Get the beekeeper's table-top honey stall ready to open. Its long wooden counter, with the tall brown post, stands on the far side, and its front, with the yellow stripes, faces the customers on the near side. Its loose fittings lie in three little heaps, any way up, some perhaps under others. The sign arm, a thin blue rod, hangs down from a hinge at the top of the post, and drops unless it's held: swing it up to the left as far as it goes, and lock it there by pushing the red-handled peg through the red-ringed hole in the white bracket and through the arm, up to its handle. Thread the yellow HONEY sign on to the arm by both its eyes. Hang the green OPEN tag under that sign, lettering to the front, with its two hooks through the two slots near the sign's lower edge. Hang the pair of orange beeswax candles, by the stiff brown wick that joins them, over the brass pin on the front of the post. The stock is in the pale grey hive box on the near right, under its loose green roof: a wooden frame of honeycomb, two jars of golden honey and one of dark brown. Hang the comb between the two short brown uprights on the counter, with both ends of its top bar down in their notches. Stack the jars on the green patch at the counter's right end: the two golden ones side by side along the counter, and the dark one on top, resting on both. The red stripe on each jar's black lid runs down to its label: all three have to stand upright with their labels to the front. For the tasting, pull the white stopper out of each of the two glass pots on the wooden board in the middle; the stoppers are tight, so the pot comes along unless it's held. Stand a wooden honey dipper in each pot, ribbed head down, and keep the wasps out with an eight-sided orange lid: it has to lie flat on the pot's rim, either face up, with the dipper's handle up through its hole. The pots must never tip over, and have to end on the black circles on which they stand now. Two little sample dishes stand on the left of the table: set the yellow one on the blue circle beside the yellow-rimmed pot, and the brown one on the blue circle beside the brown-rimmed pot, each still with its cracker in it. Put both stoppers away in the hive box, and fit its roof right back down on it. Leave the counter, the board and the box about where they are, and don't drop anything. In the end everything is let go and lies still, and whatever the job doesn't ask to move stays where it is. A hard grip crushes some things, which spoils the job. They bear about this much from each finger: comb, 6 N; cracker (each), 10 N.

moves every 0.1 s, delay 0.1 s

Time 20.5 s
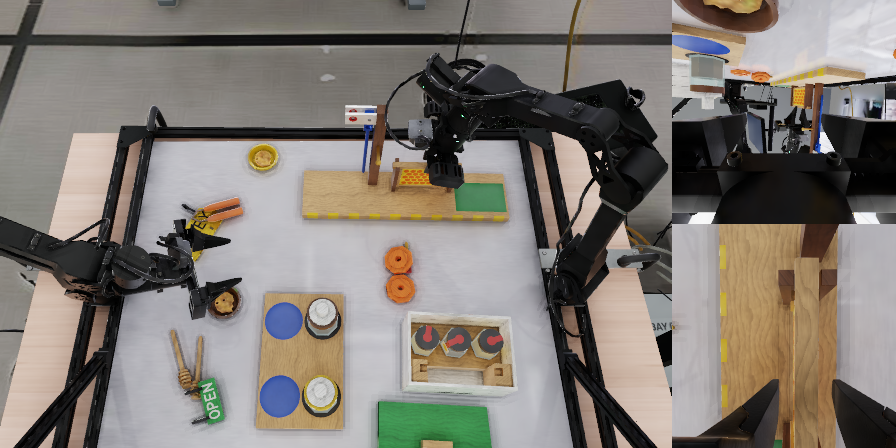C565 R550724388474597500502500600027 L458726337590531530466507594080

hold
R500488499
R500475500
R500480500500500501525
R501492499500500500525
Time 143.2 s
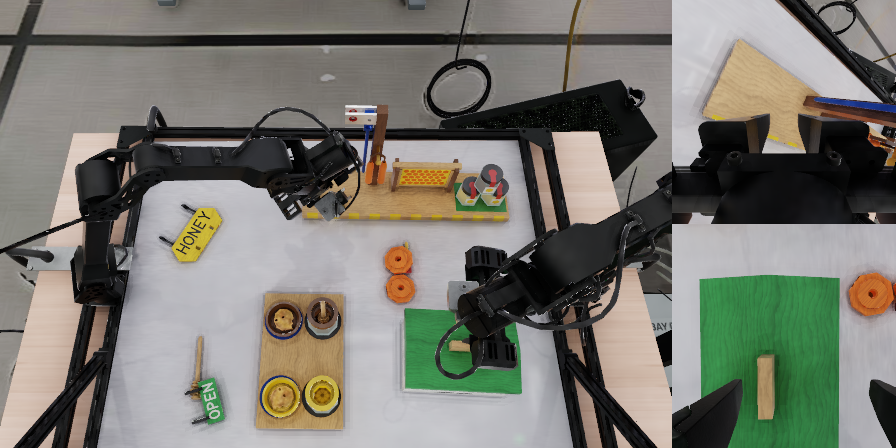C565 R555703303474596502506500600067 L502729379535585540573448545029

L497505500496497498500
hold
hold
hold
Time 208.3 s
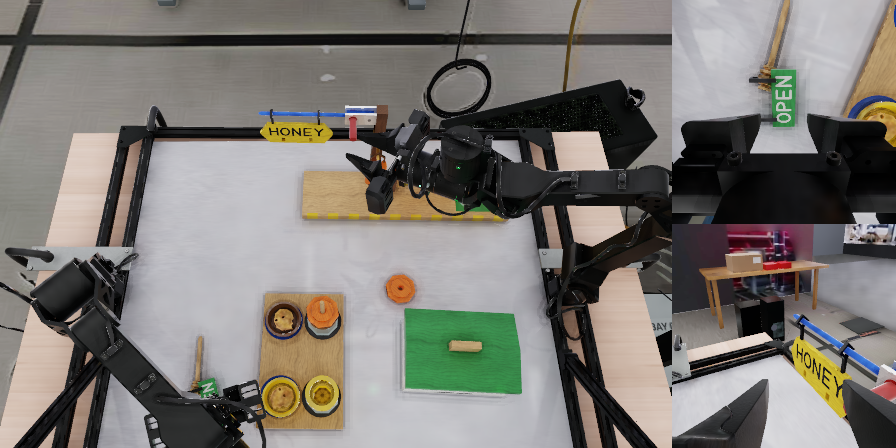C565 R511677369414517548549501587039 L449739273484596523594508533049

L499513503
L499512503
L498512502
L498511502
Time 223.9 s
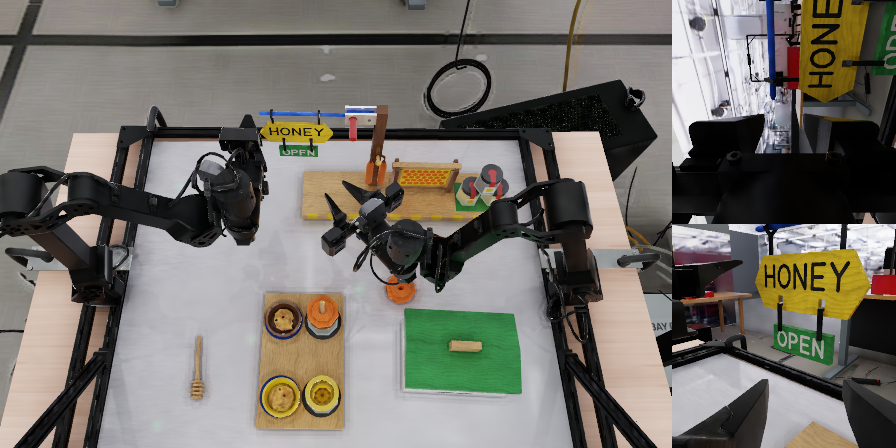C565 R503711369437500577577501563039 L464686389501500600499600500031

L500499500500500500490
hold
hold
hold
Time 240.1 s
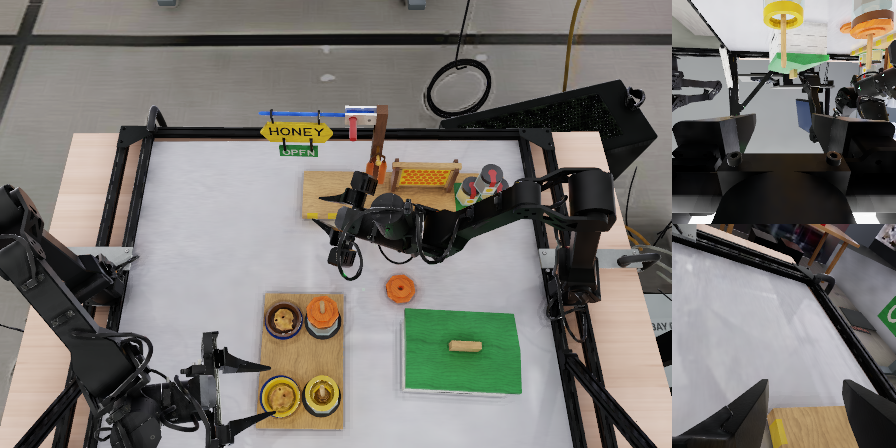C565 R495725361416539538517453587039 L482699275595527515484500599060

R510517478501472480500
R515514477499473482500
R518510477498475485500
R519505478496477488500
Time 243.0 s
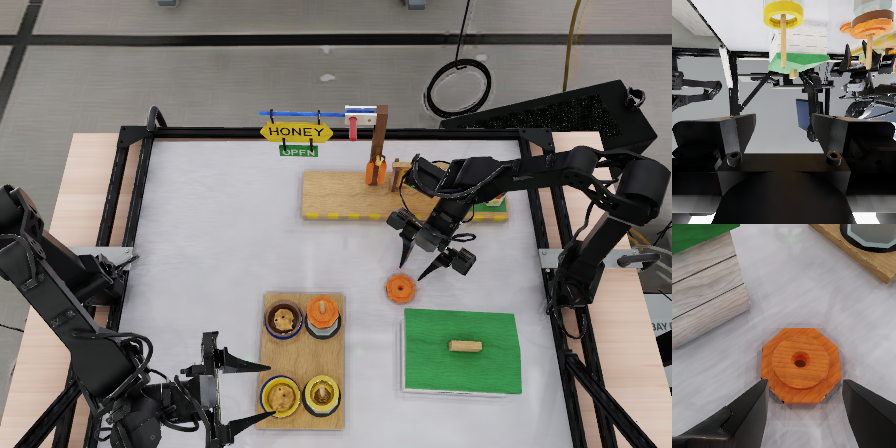C565 R540739335456571444421500562049 L482699275595527515484500599060

R497506495500500499518
R496507495
R496508494
R495508493
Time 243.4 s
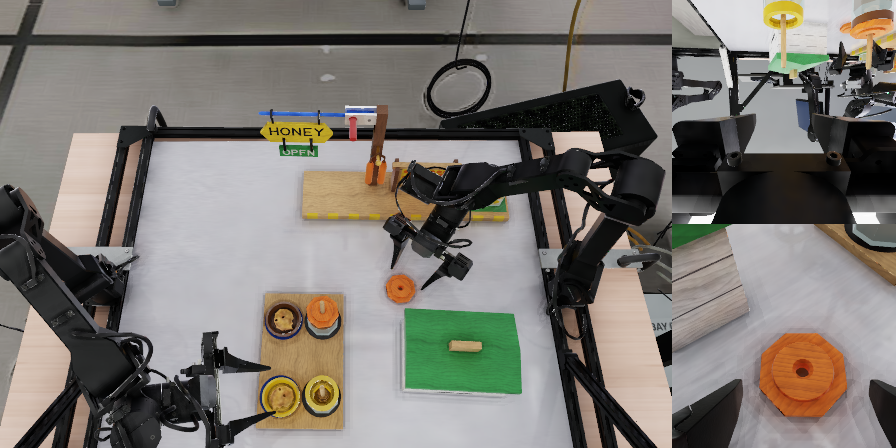C565 R539742333457571444421500562067 L482699275595527515484500599060

R495509493
R495509493
R495509494
R495508495
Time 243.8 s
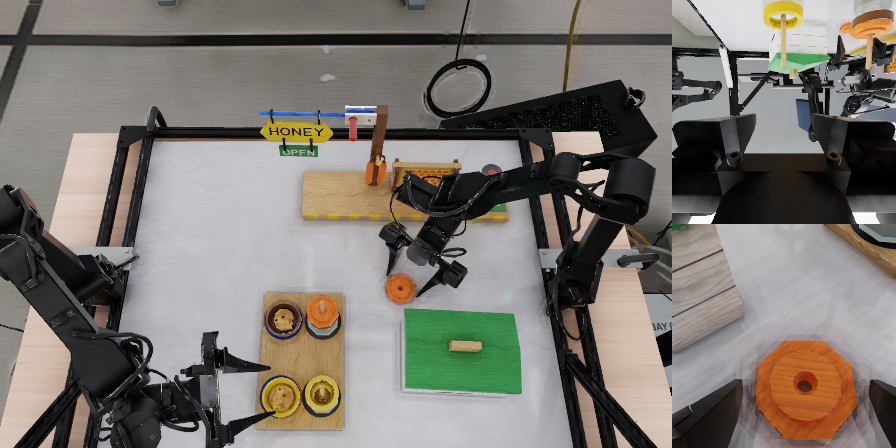C565 R537746330457571444421500562067 L482699275595527515484500599060

R498504497
hold
R500500500500500500480
R500501500500500500480
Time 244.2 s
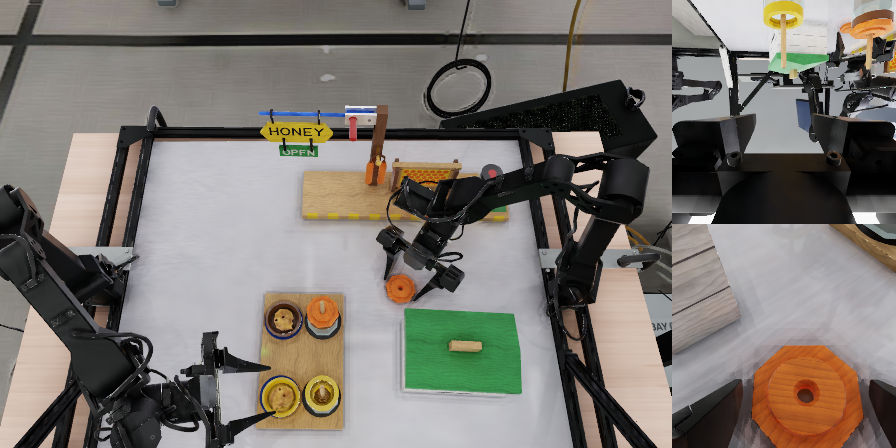C565 R536746329457571444421501562058 L482699275595527515484500599060

R500500500500500500488
R500500500500499500493
R500500500500500500493
R500500500500500500493
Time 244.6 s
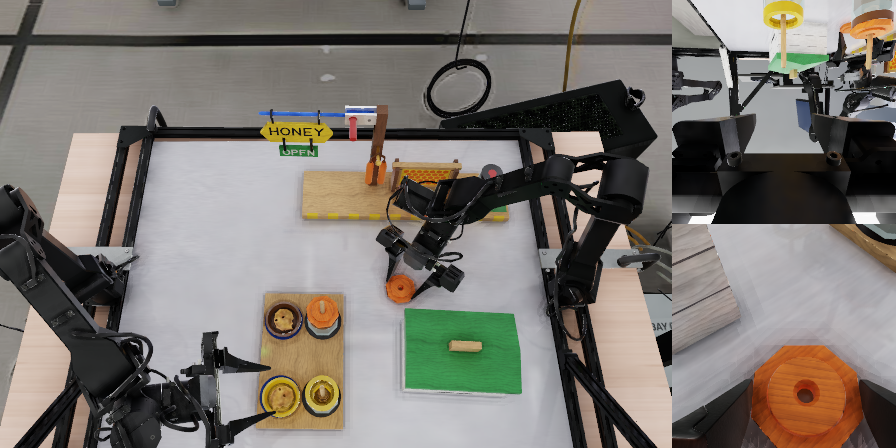C565 R536746329457571444421501561056 L482699275595527515484500599060

R501495499
R500488500
R493472502
R487460503
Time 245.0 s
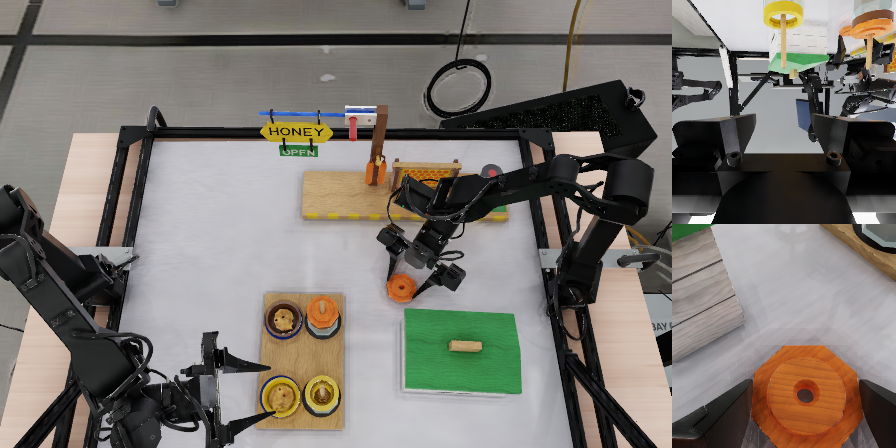C565 R535739329457571444421501561056 L482699275595527515484500599060

R482458503
R480463503
R486479503
R496494502
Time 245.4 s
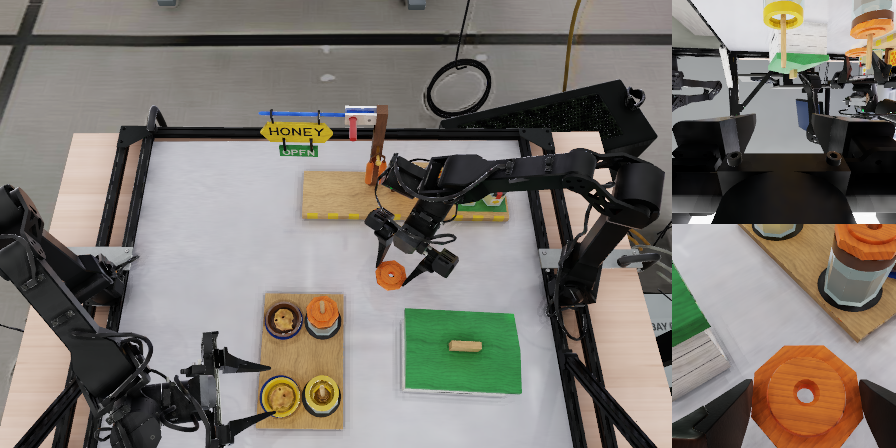C565 R529727330457571444421500561056 L482699275595527515484500599060

hold
hold
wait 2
R496498496
R487494485501499500490
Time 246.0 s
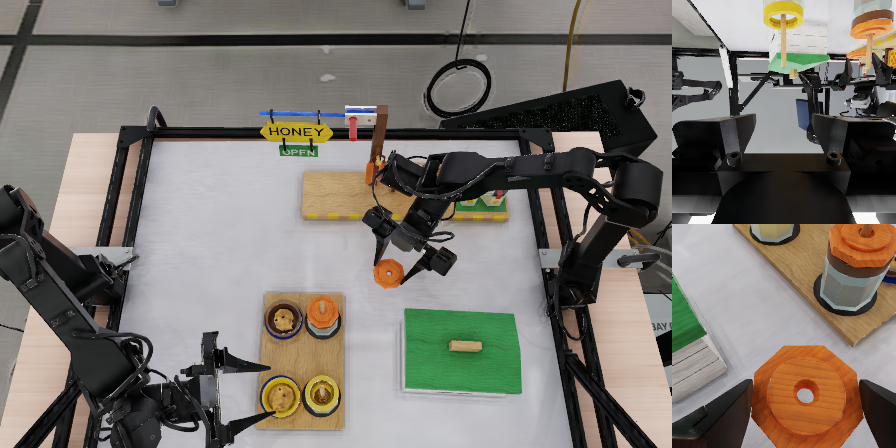C565 R528728330457571444421501561056 L482699275595527515484500599060

R476488470502498499490
R468482455502498499490
R465476441
R467472430
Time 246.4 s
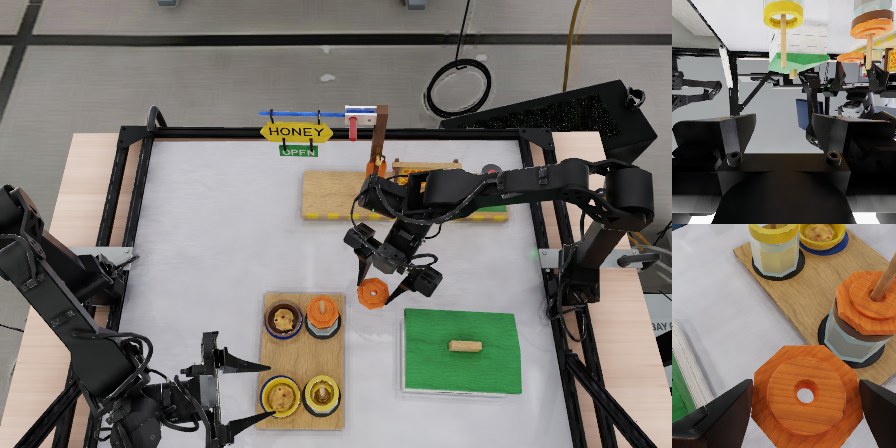C565 R517721313460573445420500559056 L482699275595527515484500599060

R473470426499500501490
R482472429
R490477442498500502490
R495485463
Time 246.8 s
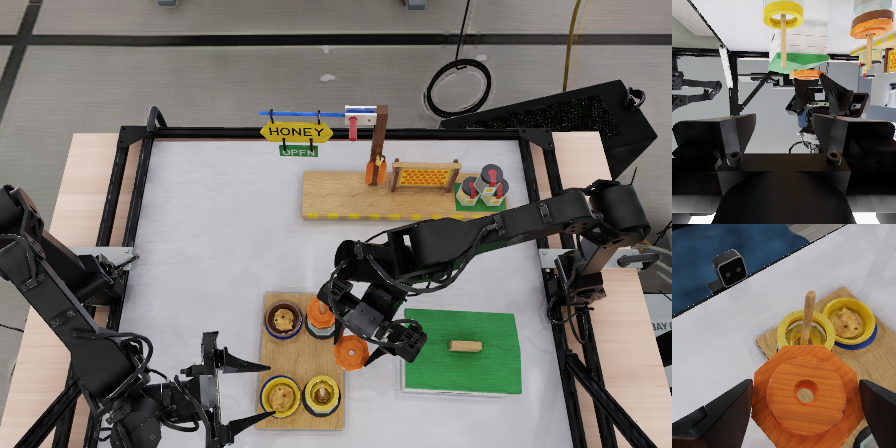C565 R510711285459572444419500559056 L482699275595527515484500599060

R498494485
R499499498
hold
hold
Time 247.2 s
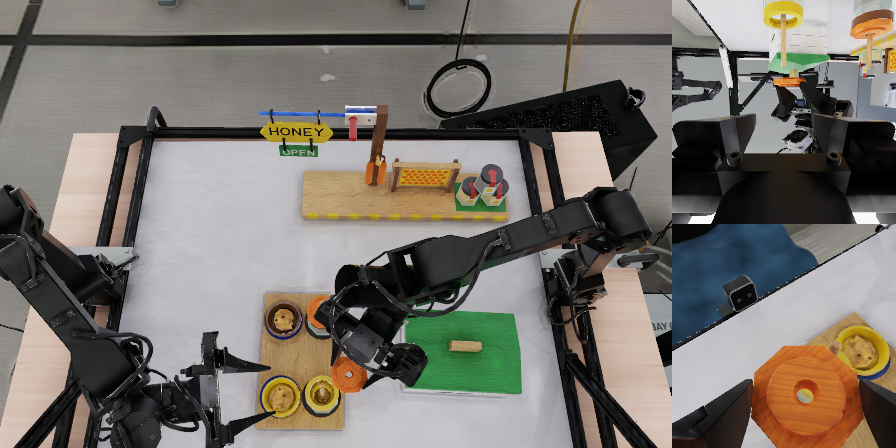C565 R509709282459571444420500559056 L482699275595527515484500599060

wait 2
R495500498
R490500496
R487500495
R487500495
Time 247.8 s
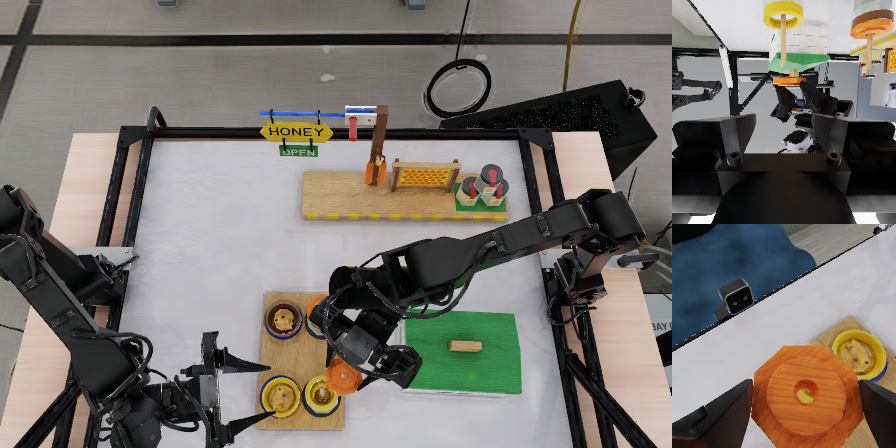C565 R505710280459571444419500559056 L482699275595527515484500599060

R488500494
R488500495499500500490
R488501494
R488502495
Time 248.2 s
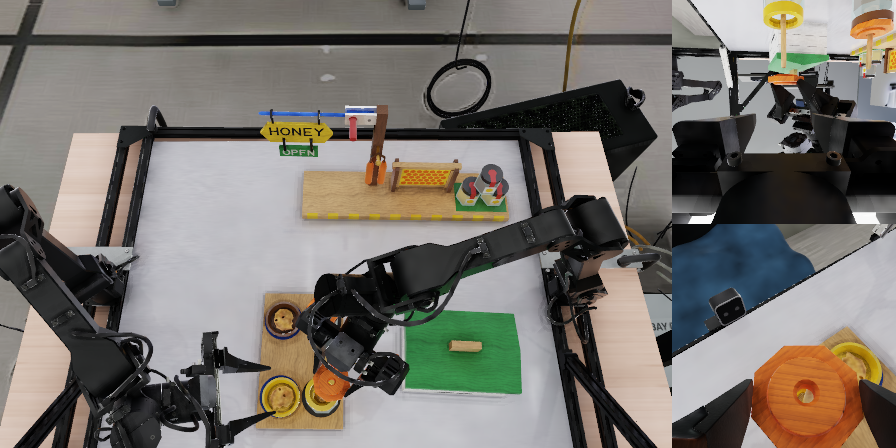C565 R500710278459571443419500559056 L482699275595527515484500599060

R491503497
R495506497
R497510498
R499512499
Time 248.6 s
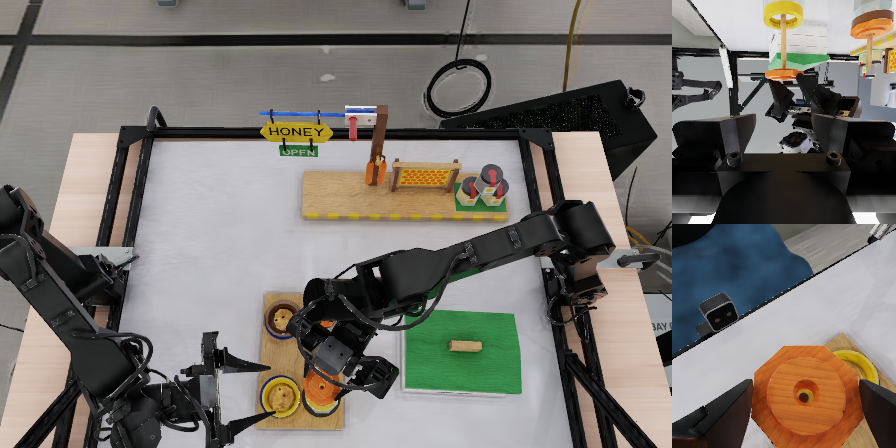C565 R498712277459571443419500559056 L482699275595527515484500599060

R500514500
R500514500
R500508500
R500507500
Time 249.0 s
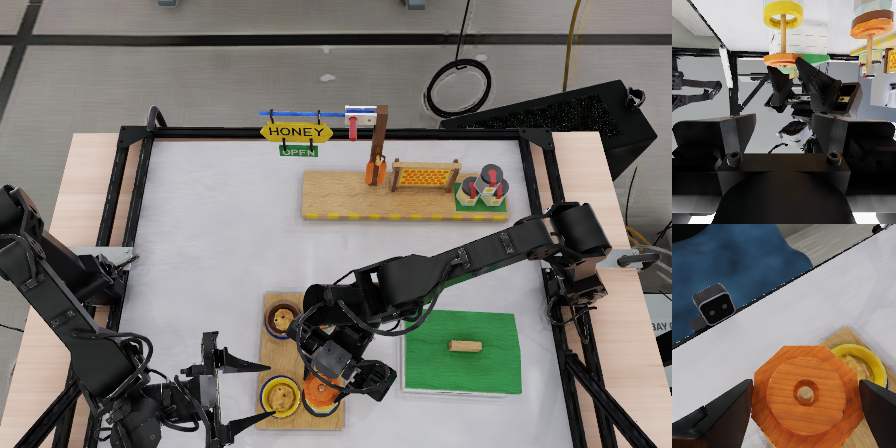C565 R498717277459571443419501559056 L482699275595527515484500599060

R500509500
R500509500
R500509500
R500509500
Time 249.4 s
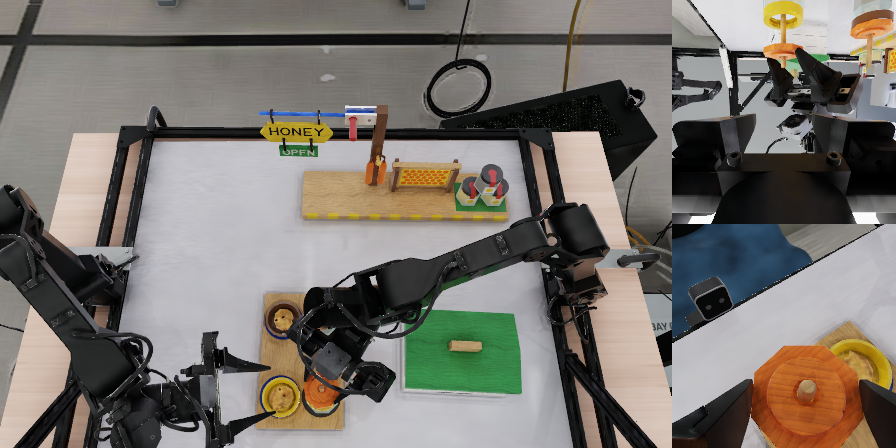C565 R498720277459571443419500559056 L482699275595527515484500599060

R500508500
R500506500
R500506500
R500506500
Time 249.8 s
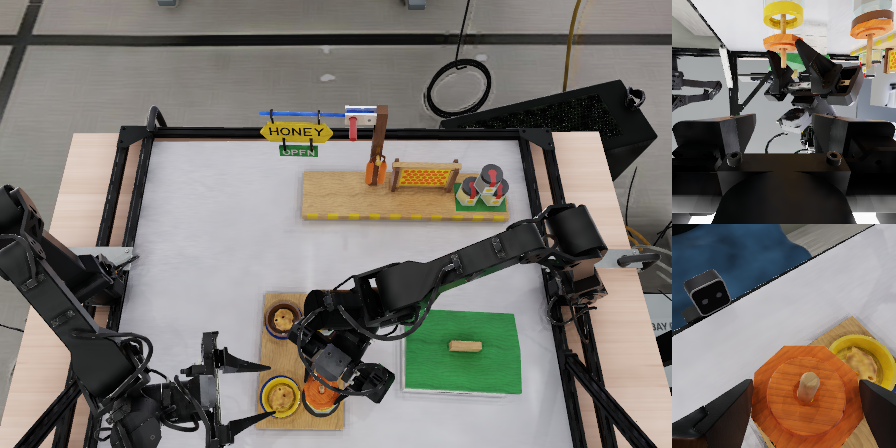C565 R498723277459571443419501559056 L482699275595527515484500599060

R500506500
R500505500
R500505500
R500504500
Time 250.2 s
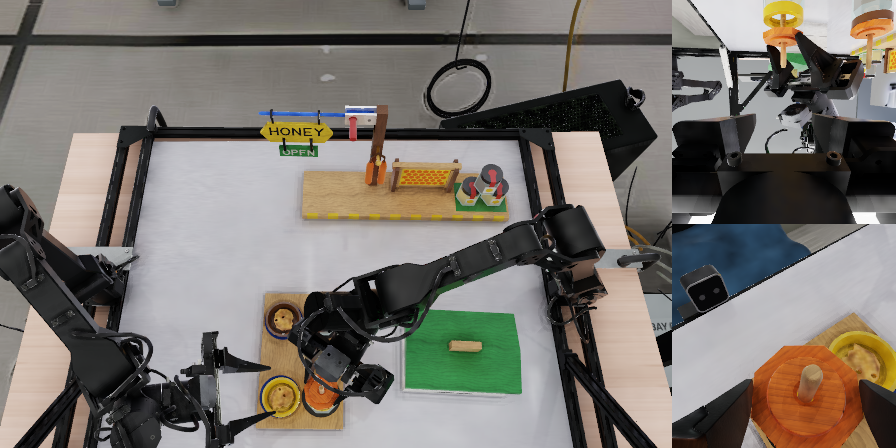C565 R498725277459571443419501559056 L482699275595527515484500599060

R500503500
R500504500
R500505500
R500505500
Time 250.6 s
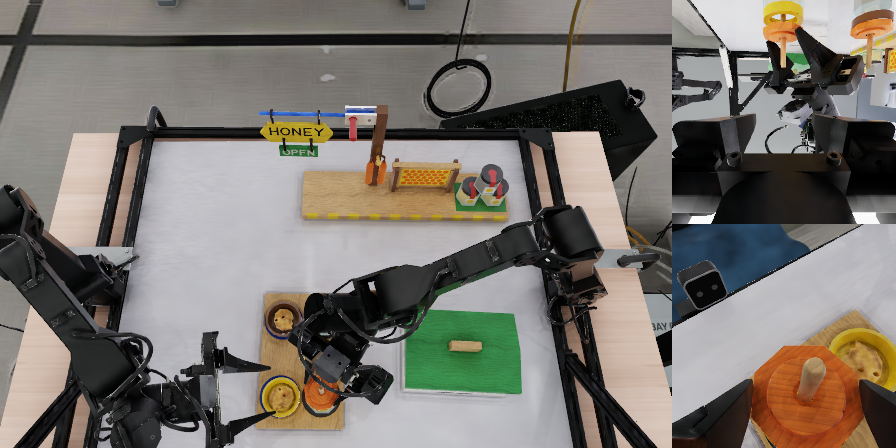C565 R498726277459571443419501559056 L482699275595527515484500599060

R500505500
R501504501
R501504500
R500505500
